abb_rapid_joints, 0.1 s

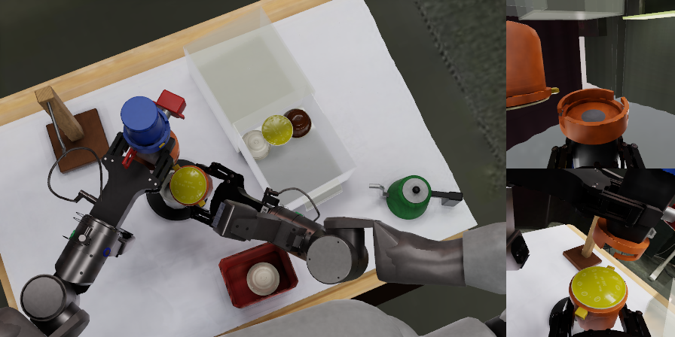R joints 9 44 -69 -106 15 6 -26, 366 -8 152, 75 57 -34, 66 -70 29, 52. L joints -53 52 105 -100 128 36 -14, 428 28 261, 65 -76 0, 76 65 1, 48. Camera 97 9 1214, 24 -10 -97, -39 -92 0
T_ROB_R: MoveAbsJ [9.1,43.7,-68.5,-106.4,14.6,5.9,-25.7], vmax, fine, tool0;
T_ROB_R: g_MoveTo 52.0;
T_ROB_L: MoveAbsJ [-53.2,52.5,105.0,-100.4,128.2,36.3,-14.0], vmax, fine, tool0;
T_ROB_L: g_MoveTo 48.0;

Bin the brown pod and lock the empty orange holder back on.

T_ROB_R: MoveAbsJ [7.2,47.1,-70.8,-110.3,10.5,9.5,-28.4], vmax, fine, tool0;
T_ROB_R: g_MoveTo 37.3;
T_ROB_L: g_MoveTo 33.6;
